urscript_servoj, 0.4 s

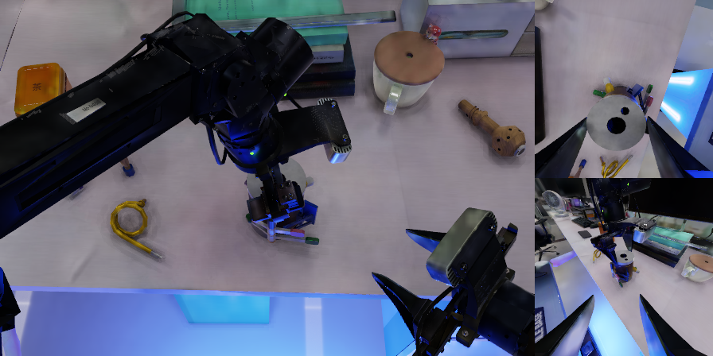R joints 31 26 19 -12 -19 -8, 192 -132 160, 62 71 -34, 76 -65 1, 60. L joints -39 117 104 -63 6 35, 315 -3 109, 6 -26 -96, -98 -22 0, 74. Camera 6 3 682, 48 1 -88, 0 -100 -1
servoj([0.5433, 0.4524, 0.3280, -0.2080, -0.3316, -0.1313]) # right
rq_move(80) # right
servoj([-0.6824, 2.0447, 1.8127, -1.0973, 0.1052, 0.6130]) # left
rq_move(40) # left

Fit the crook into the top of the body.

rq_move(79) # right
servoj([-0.6801, 2.0468, 1.8127, -1.0991, 0.1058, 0.6156]) # left
rq_move(0) # left
